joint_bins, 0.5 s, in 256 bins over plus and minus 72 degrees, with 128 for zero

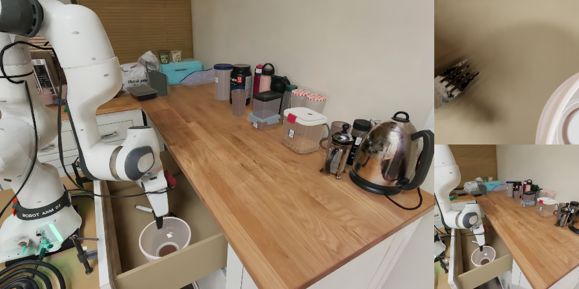R joints -31 8 0 -162 -77 171 91, 290 -126 -135, -1 -18 -98, -2 -98 18, 9. Camera 184 -720 484, 43 77 -48, 87 -49 0

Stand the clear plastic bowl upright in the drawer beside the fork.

128 128 127 128 125 129 131 0
